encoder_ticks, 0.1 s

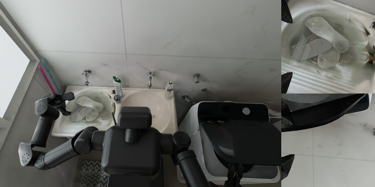R joints 99 -17 -39 -97 36 -30 -68, -34 -614 295, 91 -42 -1, 0 -1 100, 60. L joints 42 58 48 -121 -11 24 -81, 325 502 203, 25 -13 -96, -92 -33 -20, 95. Camera -196 -38 1363, 49 1 -87, 4 -100 1
3178,1860,1604,943,2454,1711,1278,60,2529,2707,2594,671,1921,2319,1121,95

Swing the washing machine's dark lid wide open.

3209,1860,1552,894,2419,1690,1276,56,2529,2707,2594,671,1921,2319,1121,95
